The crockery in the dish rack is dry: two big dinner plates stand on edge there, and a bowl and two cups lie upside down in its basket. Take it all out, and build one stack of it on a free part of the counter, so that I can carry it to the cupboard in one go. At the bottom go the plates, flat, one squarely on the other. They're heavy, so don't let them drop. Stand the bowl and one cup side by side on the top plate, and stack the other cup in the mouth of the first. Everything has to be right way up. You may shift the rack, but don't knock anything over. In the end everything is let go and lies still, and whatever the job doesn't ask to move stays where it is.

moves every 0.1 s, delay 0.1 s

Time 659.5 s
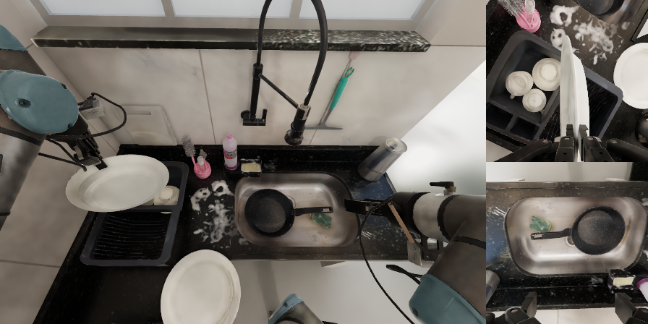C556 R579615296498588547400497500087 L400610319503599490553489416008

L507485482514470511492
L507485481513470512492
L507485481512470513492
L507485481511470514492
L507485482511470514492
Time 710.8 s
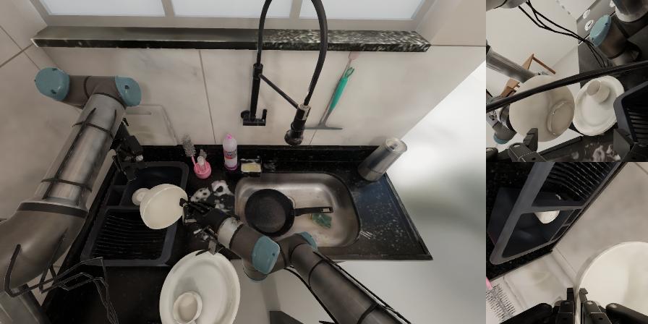C556 R451640306418525552446437444007 L418627320549549428430571501086

R511501487488493478493 L489500510521511513500
R511500488489493478493 L490500509520511513500
R510500489489493479493 L490500508519510512500
R509500491490494482493 L492500507517509511500
R508500490490493481493 L492500507517509511500
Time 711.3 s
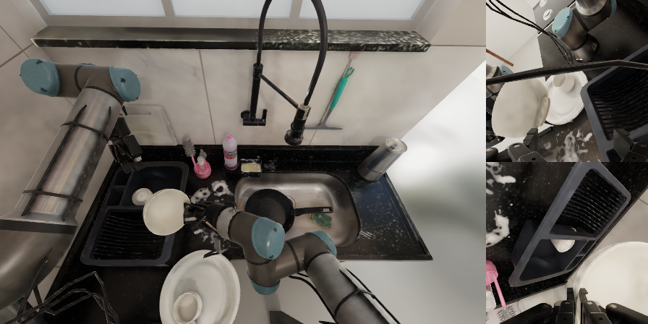C556 R455641302424551540435445447007 L415627324532571437422557525086

R508500491490494481493 L492500506517509511500
R508500491491494481493 L492500506517509511500
R506499493493495486493 L494500505513507509500
R506499493493495486493 L495500504513507509500
R505499493493495486493 L495500504512507508500
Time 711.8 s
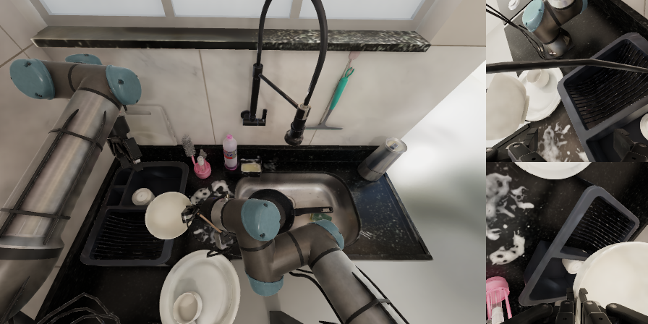C556 R457641300434568530428453449007 L412627326518583448420543541086

R505499494493495486493 L495500504513507508500
R505499494493495486493 L495500504512507508500
R504499495493495486493 L496500504512507508500
R504500495493495486493 L496500504512507508500
R504500495493495487493 L496500503512507508500
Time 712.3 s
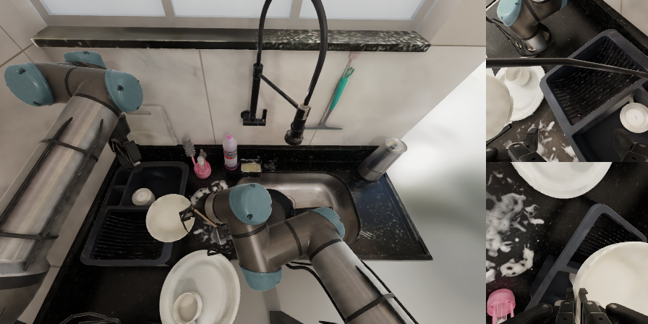C556 R459641299442578523425459448007 L411627327508590457420532551086

R504500495493496487493 L496500503512507508500
R503500496494496489493 L497500502510506507500
R503500496494496488493 L497500502511506507500
R503500496493496487493 L497500503512506507500
R504500496493495486493 L497500503513507508500
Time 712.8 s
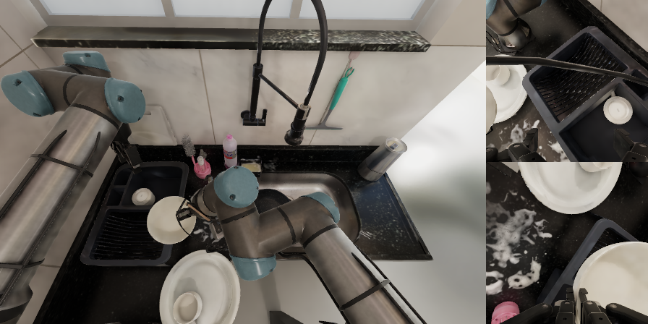C556 R460642298453587514422466448007 L409628328497595469422518560086

R504499496493495486493 L497499503513507508500
R504499496492495485493 L497499503513507509500
R504499496492495485493 L497499503514508509500
R504500496492495484493 L497500503514508509500
R503500496492495485493 L497500503513507508500
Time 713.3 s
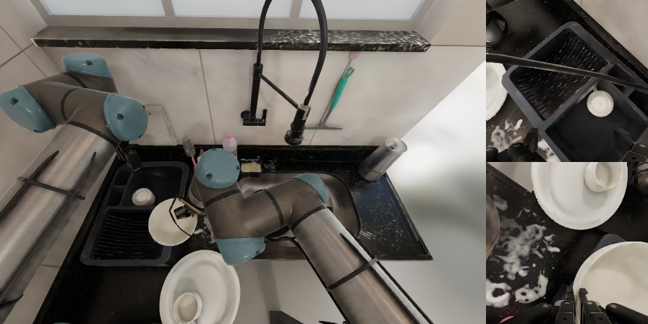C556 R462642297466594505420474446007 L408628329487598482426502567086

R502500497494496489493 L498500502510505506500
R501499498496497493493 L499500501506503504500
R501499498498498496493 L499500500503502502500
hold
hold
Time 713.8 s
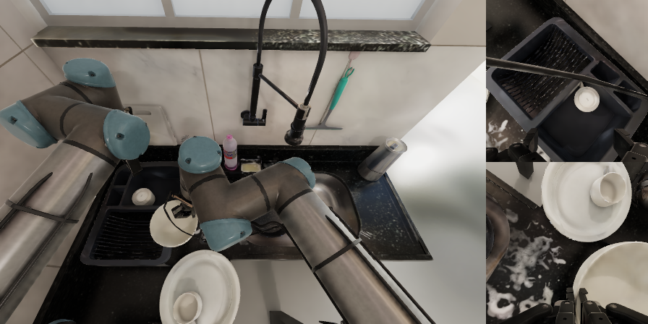C556 R462642296477597499419480445007 L408628330481598492429492570086

hold
hold
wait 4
R502507499
R508525494499500499493
R518551485499500497493
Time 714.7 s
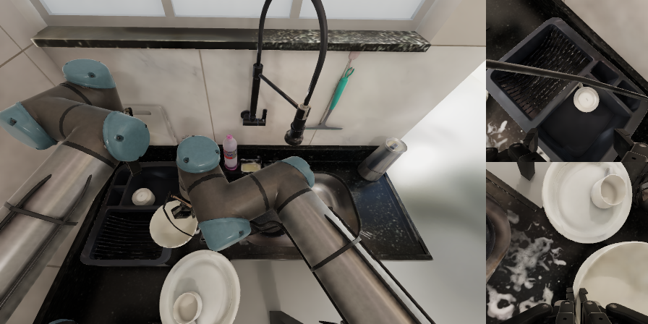C556 R463642296477597498419480444007 L408628330481598493430491571086

R530579472498499495493
R542603459497499494493
R551618445496498493493
R543595453497499494493
R546595445496498494493
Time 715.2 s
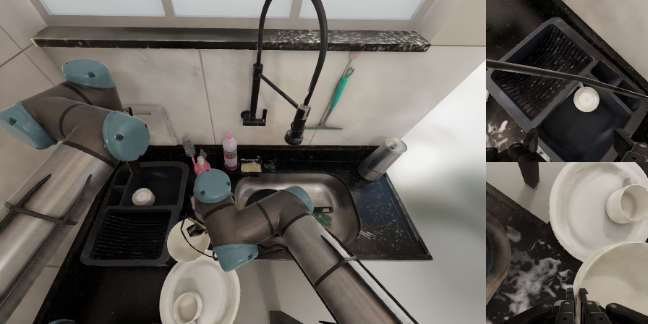C556 R471666287482598495419483444007 L408628330481598492430492571086

R547589442497498494493
R546583441497498494493
R539568449497499495493
R528546463498499497493
R517528477
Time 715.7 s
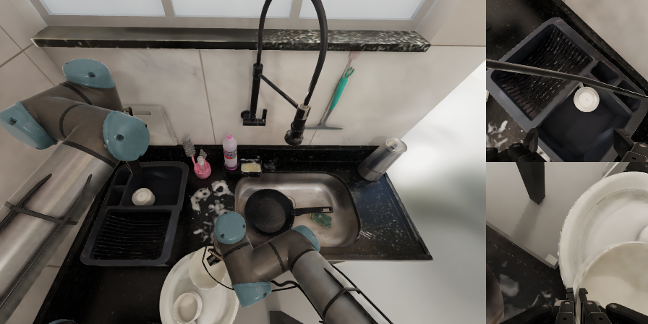C556 R485691271488599492419486443007 L408628330481598492430492571086

R509514488
R505507494
R503503498
R502501499
hold
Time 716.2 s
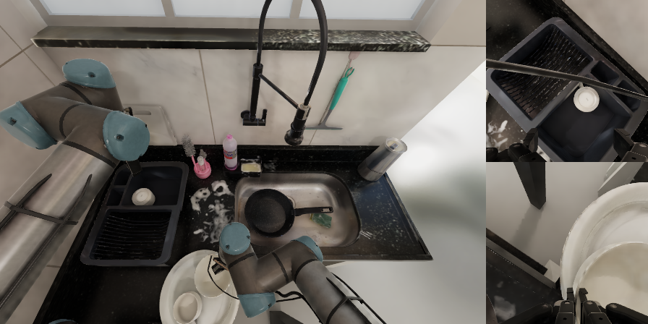C556 R488697266489599491419486443007 L408628330481598492430492571086

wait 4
R498504499
R495512495
R494517494
R495516493
R496512495
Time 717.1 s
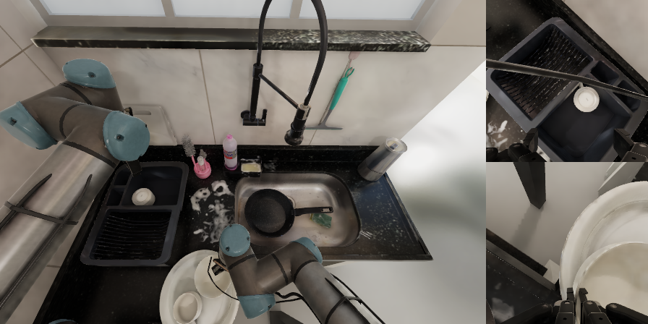C556 R487699266489599491419486443007 L408628330481598492430492571086

R498507497
R499504498
R499502499
R500502499
R500501499
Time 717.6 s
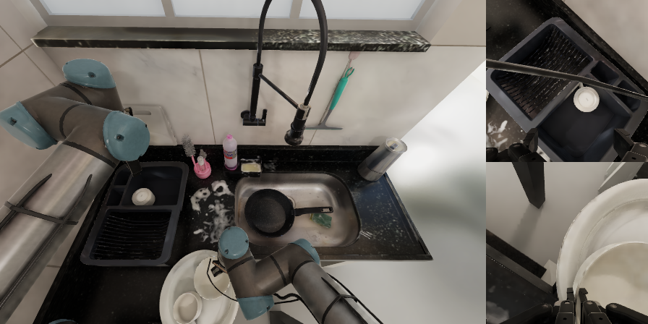C556 R487701265489599491419486443007 L408628330481598492430492571086

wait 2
R500501499500500499528 L500500500500500500493
R500501499500500499528 L500500500500500500493
R500501499500500499528 L500500500500500500504
R500501499500500500528
R500501500499500500522 L500500500500500500508
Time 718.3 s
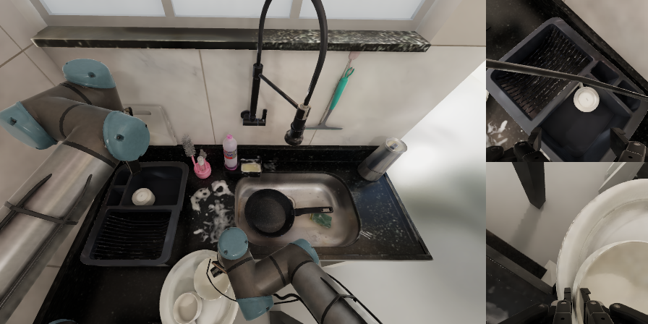C556 R487701265490599491419486443013 L408628330481598492430492571079

R500500500500500500506 L500500500500500500508
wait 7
R500496500
R500492500
R500489500
R500488500
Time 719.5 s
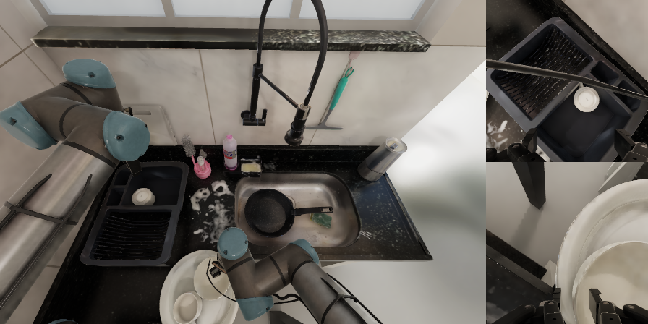C556 R487700265490599491419487443035 L408628330481598492430492571087

R500489500
R500489500
R500490500
R500491500
R500491500
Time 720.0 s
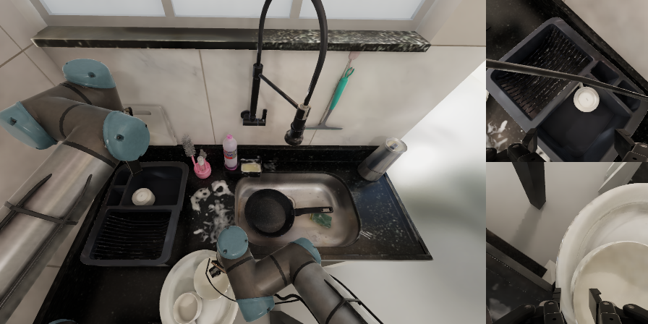C556 R487697265490599491419487443035 L408628330481598492430492571087

R500492500
R500492500
R500493500
R500494500
R500495500
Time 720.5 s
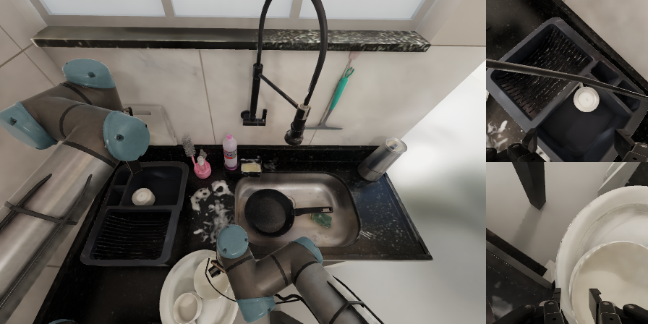C556 R487694265490599491419487443035 L408628330481598492430492571087

R500495500
R500495500
R500496500
R500496500
R500496500
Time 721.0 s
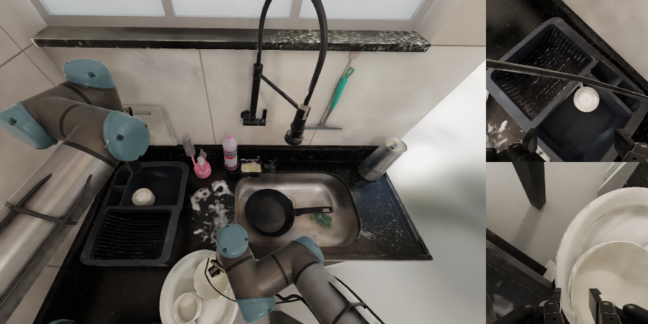C556 R487693265490599491419487443035 L408628330481598492430492571087

R500496500
R500496500
R500496500
R500496500
R500496500
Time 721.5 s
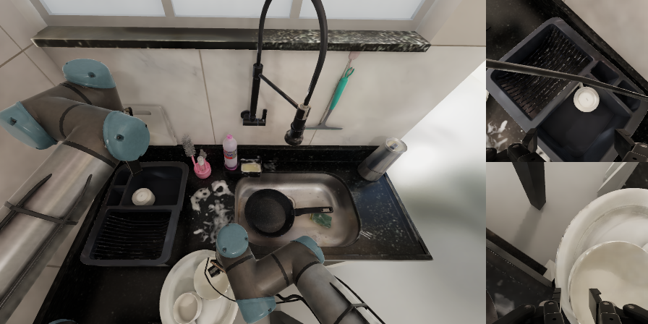C556 R487692265490599491419487443035 L408628330481598492430492571087

R500497500
R500498500
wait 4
L500505503
L497520510
L494544520501500501500
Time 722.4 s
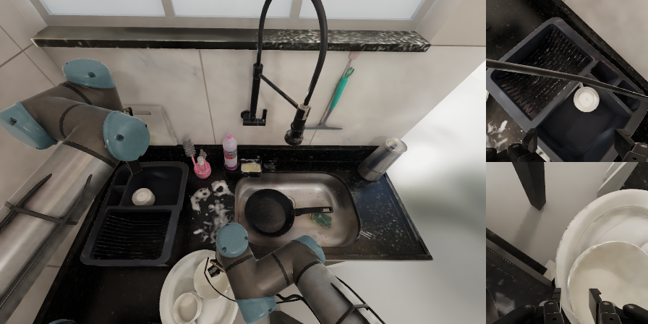C556 R487691265490599491419487443035 L408628330481598493430491571087

L488572529
L481597535
L474618535
L478597526
L473605521501499501500
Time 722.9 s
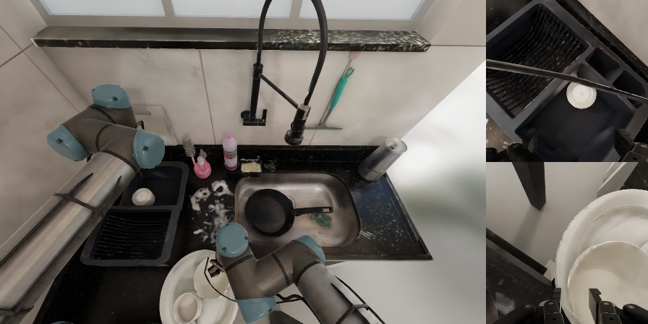C556 R487691265490599491419487443035 L405646337480598493430490571087

L469609513
L466615507
L464613500
L467600495
L474577493501500501500
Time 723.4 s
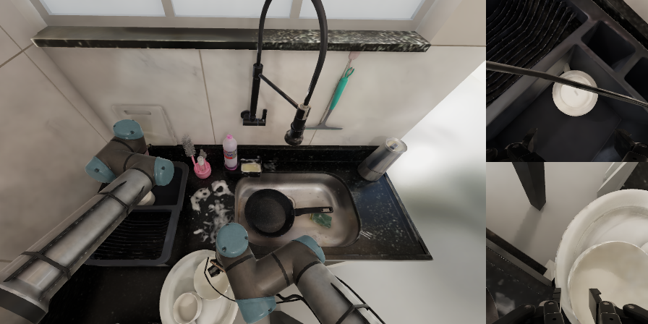C556 R487691265490599491419487443035 L395682342479598494429489570087

L482551493
L489530495
L494516497
L497508498
L498504499
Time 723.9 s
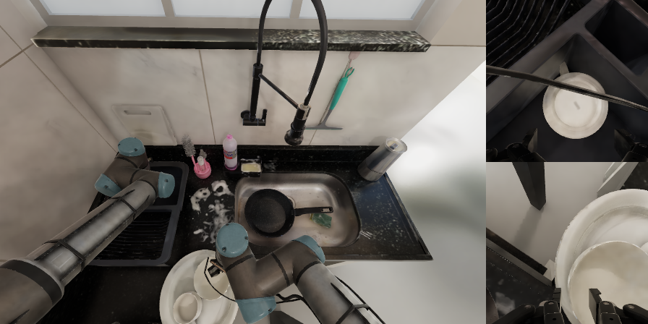C556 R487691265490599491419487443035 L390697341479598495430488570087

L499502500
hold
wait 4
L496510499500500501500
L487531495501500504500
L482541493502500506500
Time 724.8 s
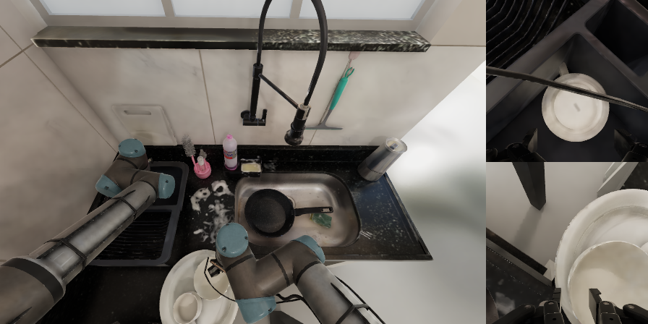C556 R487691265490599491419487443035 L389698341478597495430488570087

L484537493501500505500
L488526494501500504500
L493515496
L497508498
L498504498
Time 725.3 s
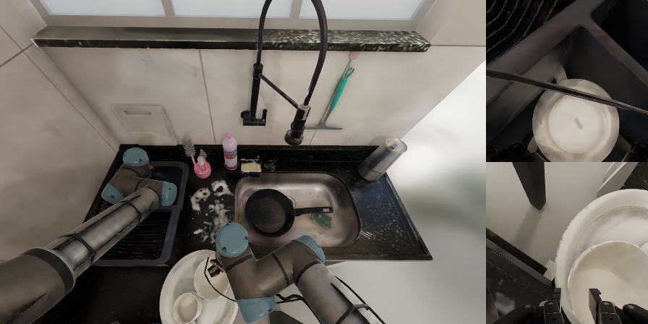C556 R487691265490599491419487443035 L385707339474596496430484570087

L499503499
hold
hold
hold
hold
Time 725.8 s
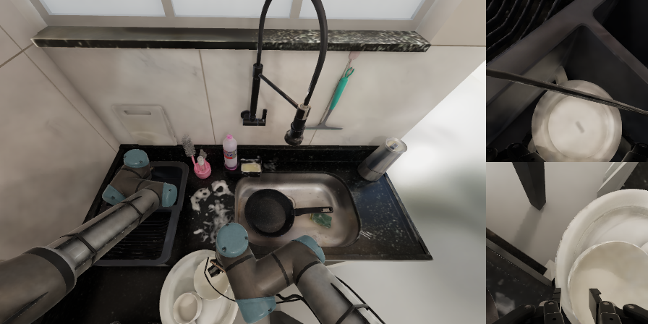C556 R487691265490599491419487443035 L385708339473596496430484570087

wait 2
L500499499
L499499499
L498499498
L498498497
L498498497
L498498497
L498498497
L497498497
L497498497
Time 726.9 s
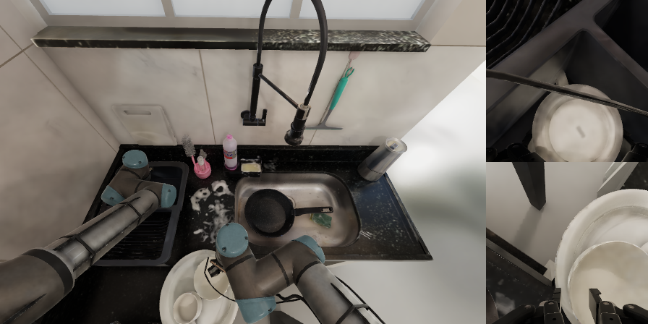C556 R487691265490599491419487443035 L384708338473596496430484570087

L497498497
L497498497
L498498498500500500460
L498498499500500500460
L499498499500500500460
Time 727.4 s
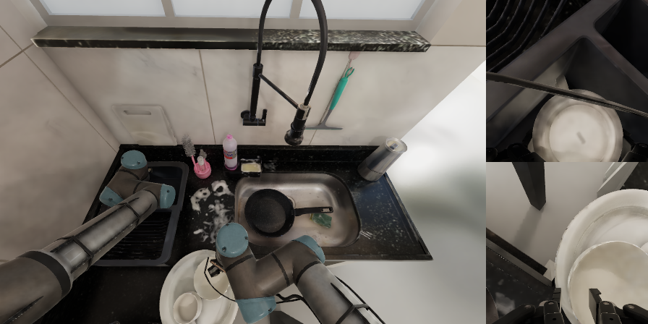C556 R487691265490599491419487443035 L383708337473596496430484570087

hold
L500499500500500500460
L500499500501500500460
L500499500501500500460
hold
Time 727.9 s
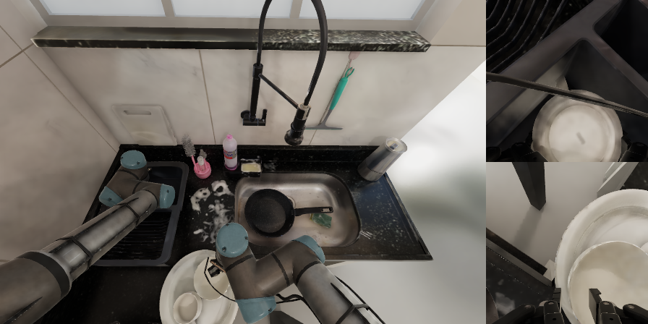C556 R487691265490599491419487443035 L383708337473596496430484570082

hold
hold
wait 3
L502495502
L503490504
L504489504
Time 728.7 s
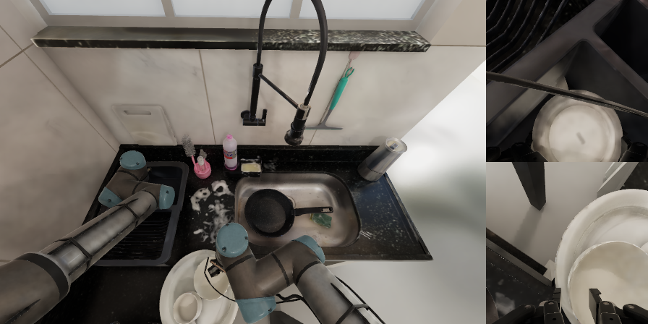C556 R487691265490599491419487443035 L383707337473596497430483570082

L504484506
L504482506
L504479506
L505477506
L505476506
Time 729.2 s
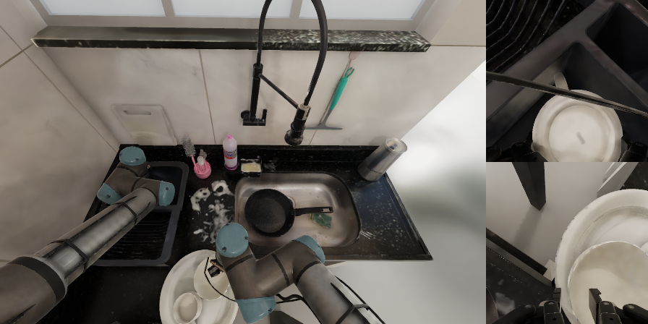C556 R487691265490599491419487443035 L384703338473596497430483570082

L505476506
L505476506
L505477506
R490486509 L505460506
R480472519 L505442505
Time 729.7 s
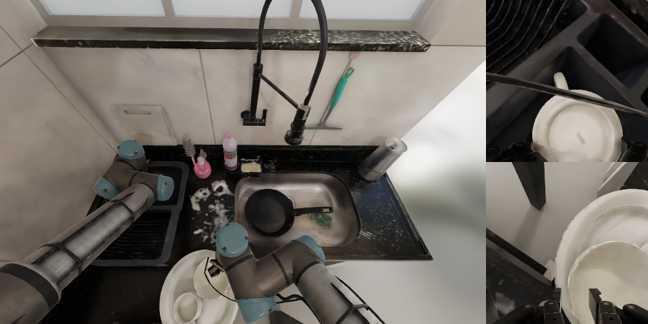C556 R487691265490599491419487443035 L386696340473596497430483570082

R473463526503503507500 L512434498494501494490
R469459529507506513500 L518432491490501488490
R470460528511508520500 L525441484485502483490
R472462527514510524500 L529449480482502479490
R473463526515511526500 L532456477480502477490
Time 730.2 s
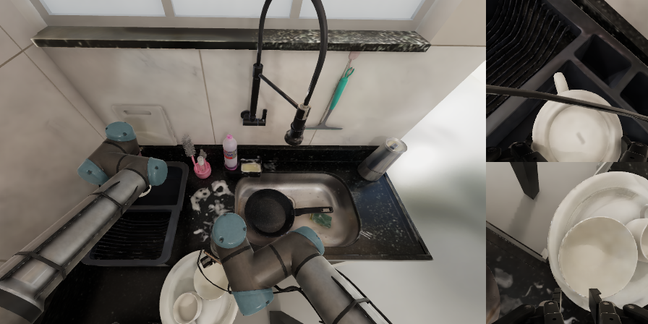C556 R479681272481598496418482445035 L390678339481598490430493571082

R475465524516511527500 L534460476479502475490
R476466524516511527500 L535463475478502475490
R476466524516511527500 L535463475478503475490
R476466523516511527500 L535464476478503475490
R476466523516511527500 L535464476479503475490
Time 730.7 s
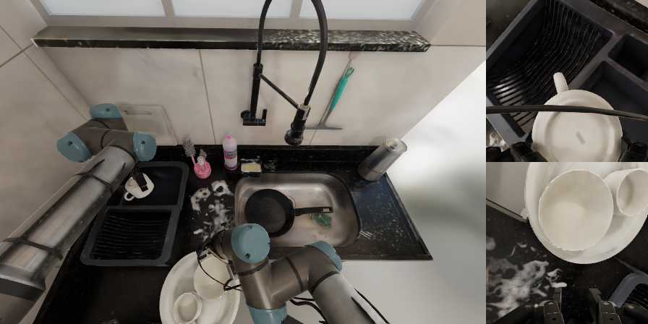C556 R471671279455588515419468450035 L400666332504595469434526571082

R477466522516511527500 L535464476479502474490
R477465522516511528500 L535464476479502474490
R477465522516511528500 L535463476478502474490
R478466522516511528500 L535463477478502475490
R478466522516511527500 L535463477478502475490
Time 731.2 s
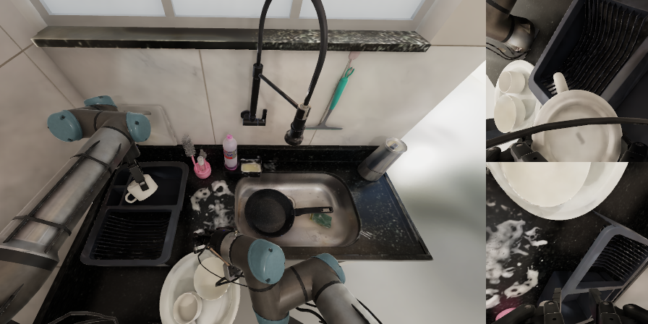C556 R464661286436568535425453453035 L410655325527582449448557563082

R478466521516511527500 L535463477478502475490
R478466521516511527500 L534463477478502475490
R477466520516511528500 L534463477478502475490
R478466520516511528500 L534463478478502475490
R478466520516511528500 L534463478478502475490
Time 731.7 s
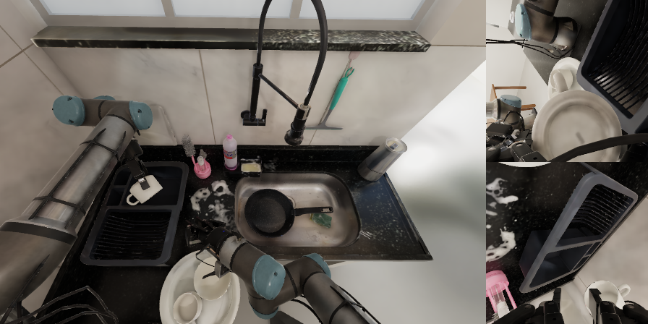C556 R457651294425541553434441453035 L421644317543559432467581549082

R478466520516510528500 L534463478478502475490
R478466521517510528500 L534463478478502475490
R478466521517510528500 L534463478478502475490
R479466521516511528500 L534463479478502475490
R484474515512508521500 L526471484484501481490
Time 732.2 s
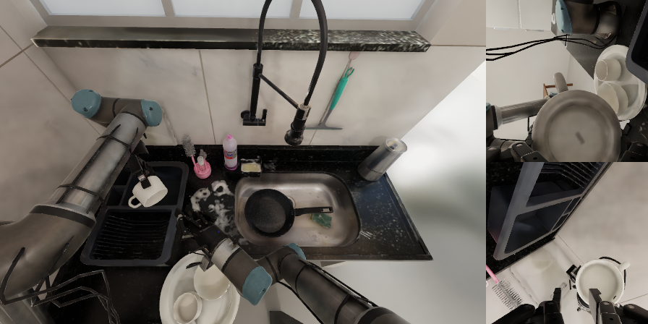C556 R450641300425509566447433448035 L431633310553529420492595529082

R489483509508506515500 L518480490489500487490
R494490505505503509500 L511489495494500492490
R497495502502502505500 L506495498497500496490
R499498501 L503498500
hold
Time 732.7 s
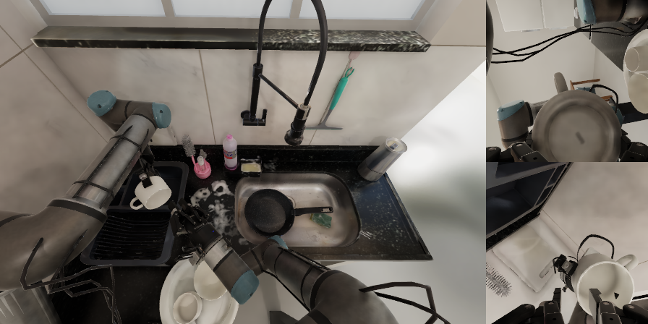C556 R447635303429492570454430445035 L436627307555512417505598518082

hold
hold
hold
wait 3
R495499505499499498500
R483497515497499496500
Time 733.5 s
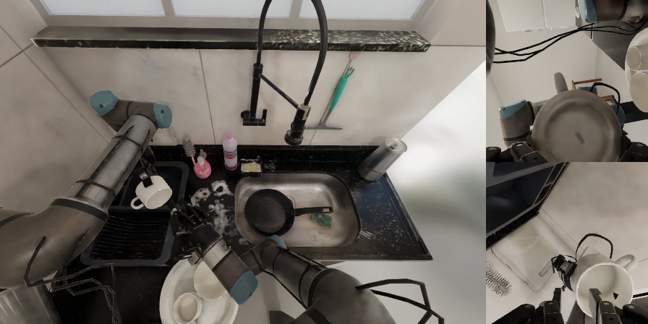C556 R447635304429491570455429446035 L437627307555511417506598517082

R473494525495499494500
R470492527495499494500
R476493521496500495500
R484495514497500497500
R491497508
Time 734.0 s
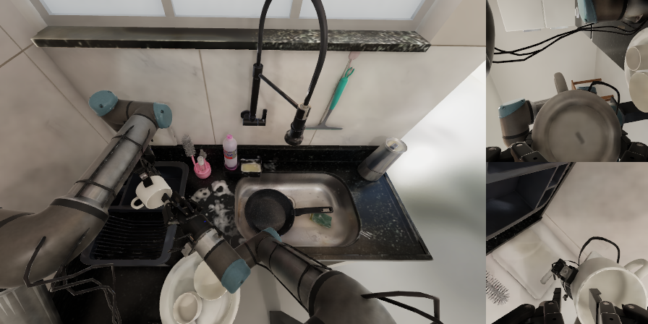C556 R441634310429498570452429448035 L437627307555512417506598517082

R495498504
R498498502
R499498501
hold
R500499500500500500465
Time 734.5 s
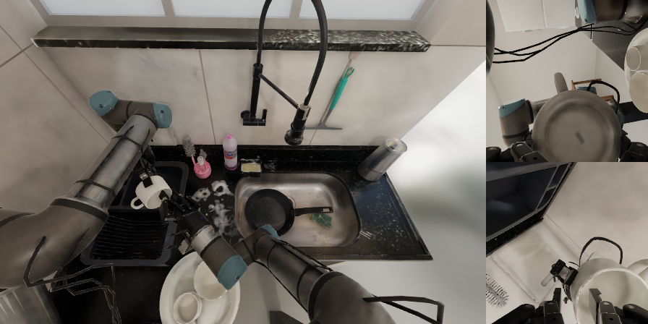C556 R439634311429499570451429449035 L436627307555512417506598517082

R500499500500500500465
R500500500500500500465
hold
R500500500500500500475
R500500500500500500491
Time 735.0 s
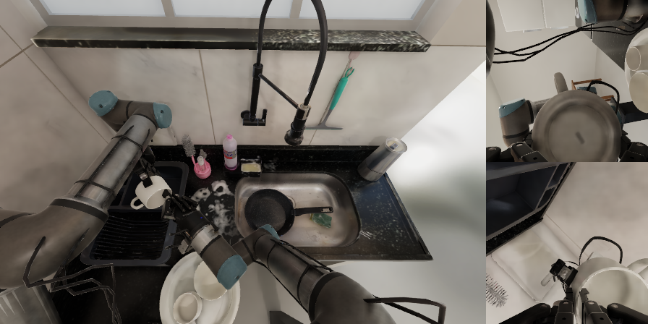C556 R439633311429499570451429449008 L436627307555511417506598517082

R500501500500500500493
R500501500500500500493
R500501500500500500493 L500500500500500500514
L501500500500500500505
L501500500500500500505
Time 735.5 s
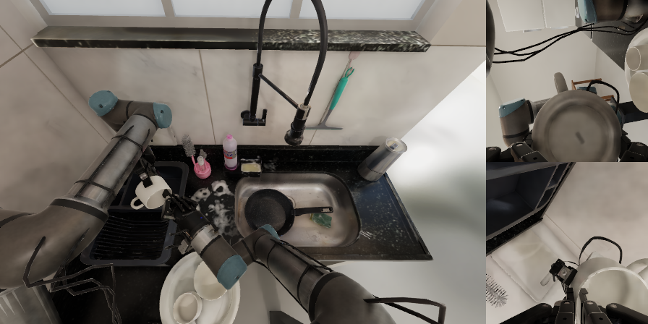C556 R439633311429499570451429449007 L436627307555511417506598517082

L501500500500500500505
R504501496 L501499505
R508500492 L501499509
R512500488 L502498513
R514499486 L502499516
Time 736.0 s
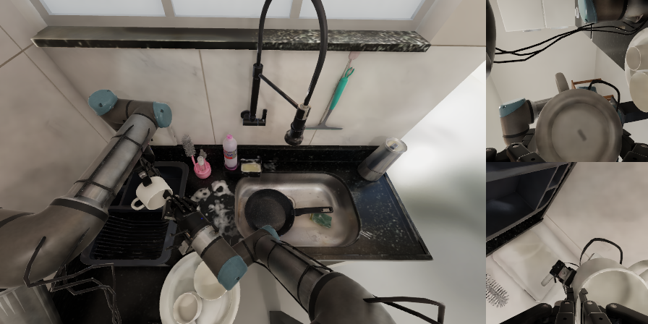C556 R439634311429499570451429449007 L437627307555512417506598518087

R514499484497498493493 L500499515502500502500
R513500483493495486493 L499500512504500503500
R512501483489493479493 L497501510507500505500
R512502482487491474493 L495502509508500506500
R512502481486491472493 L494502508509500506500
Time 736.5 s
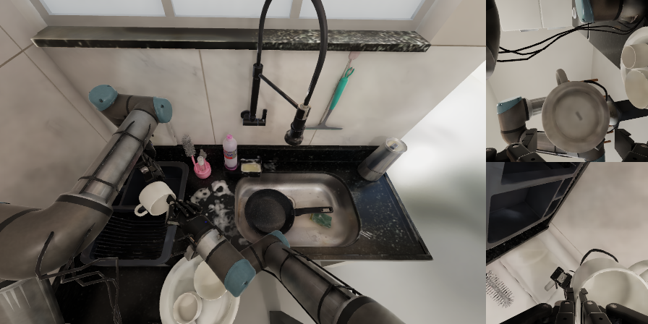C556 R443634306427510568446432451007 L437626311555515418504598520087

R512502481485490471493 L493501507510500507500
R512502480485490471493 L493501507511499507500
R511502481485490471493 L493501507511499507500
R511501481485490471493 L493501507511499507500
R511501482485490471493 L494501507510500507500
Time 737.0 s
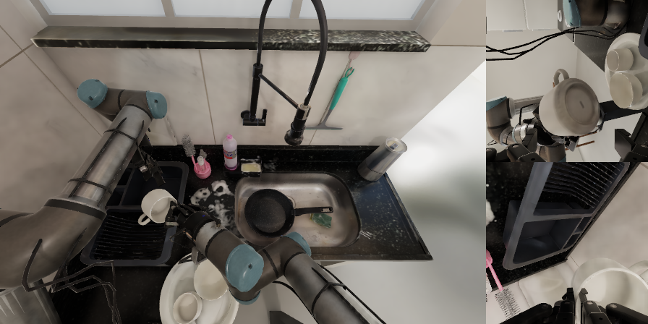C556 R446635301429542556431443455007 L435627313553527420497595530087

R511500482485490470493 L494501507510500507500
R511500482484489470493 L494501507510500507500
R511499483484489470493 L493501507510500507500
R511499483484489470493 L493501507511500507500
R510499484485490470493 L493501507511500507500
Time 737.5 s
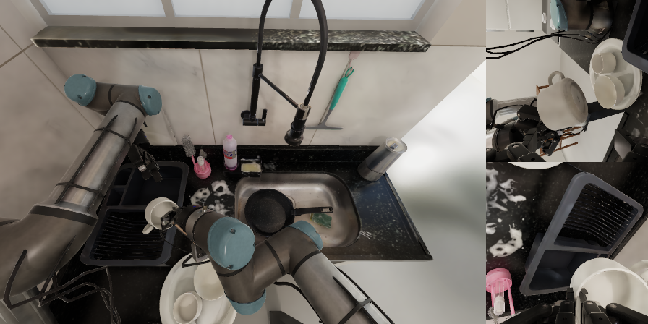C556 R449636297440568542421458455007 L433627315551538423491592539087

R510499484485490470493 L493501507511500506500
R509500486485490470493 L494501507510500506500
R509500487485490470493 L494501507510500506500
R508499488484489470493 L494501507510500507500
R508499489484489470493 L494501507510500507500
